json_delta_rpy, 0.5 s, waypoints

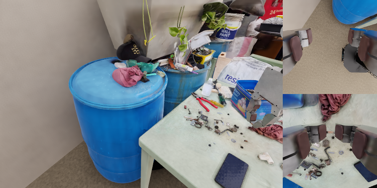R 540 -574 66, 1 0 -100, -100 -6 -1, 26. L 267 511 272, 30 -2 -96, 0 -100 2, 102. Base. Camera 56 -1 578, 83 0 -56, 0 -100 0

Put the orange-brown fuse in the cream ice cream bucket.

{"right": {"position": {"x": -67.7, "y": -78.4, "z": 79.6}, "rotation": {"roll": -3.7, "pitch": -0.4, "yaw": 2.2}, "grip": 0.25}, "left": {"rotation": {"roll": 0.0, "pitch": -0.1, "yaw": 0.0}}, "base": {"forward": 0.0, "left": 0.0, "turn_left": 0.3}}
